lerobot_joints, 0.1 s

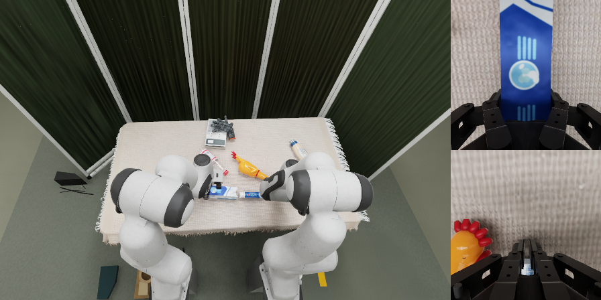R joints -4 5 -1 -164 2 169 38, 348 -284 29, 0 1 -100, -100 0 0, 8. L joints -25 5 1 -157 -5 162 26, 364 91 54, 0 -2 -100, -100 1 0, 52. Camera -148 38 1245, 54 -4 -84, -3 -100 3
{"right_j1.pos": -4.1, "right_j2.pos": 4.8, "right_j3.pos": -1.3, "right_j4.pos": -164.3, "right_j5.pos": 1.9, "right_j6.pos": 168.9, "right_j7.pos": 37.7, "right_grip.pos": 10, "left_j1.pos": -24.6, "left_j2.pos": 4.5, "left_j3.pos": 0.7, "left_j4.pos": -157.1, "left_j5.pos": -4.7, "left_j6.pos": 162.0, "left_j7.pos": 26.4, "left_grip.pos": 61}

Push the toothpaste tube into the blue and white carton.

{"right_j1.pos": -4.1, "right_j2.pos": 7.0, "right_j3.pos": -1.2, "right_j4.pos": -162.6, "right_j5.pos": 1.9, "right_j6.pos": 169.5, "right_j7.pos": 37.7, "right_grip.pos": 10, "left_j1.pos": -25.4, "left_j2.pos": 3.9, "left_j3.pos": 1.0, "left_j4.pos": -158.2, "left_j5.pos": -2.6, "left_j6.pos": 162.6, "left_j7.pos": 23.0, "left_grip.pos": 14}
